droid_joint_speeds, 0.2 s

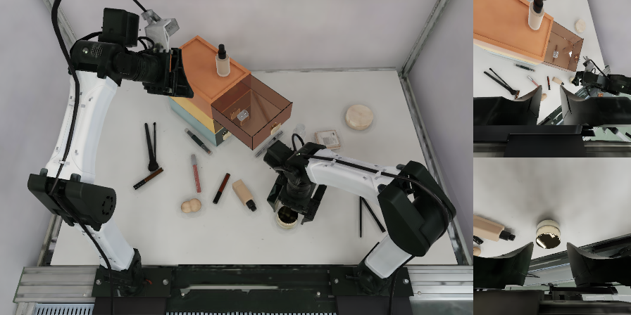R joints 43 93 58 -54 4 70, 176 -113 60, 7 -5 -100, -45 -89 1, 75. L joints -11 101 121 -70 28 -1, 374 153 339, 46 -58 -67, -45 -80 38, 39. Camera -173 7 949, 51 3 -86, 0 -100 -3

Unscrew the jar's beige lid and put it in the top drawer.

[-0.01, 0.01, -0.01, 0.01, -0.01, 0.00, 0.11, 0.00, 0.00, 0.00, 0.00, 0.00, 0.00, 0.54]
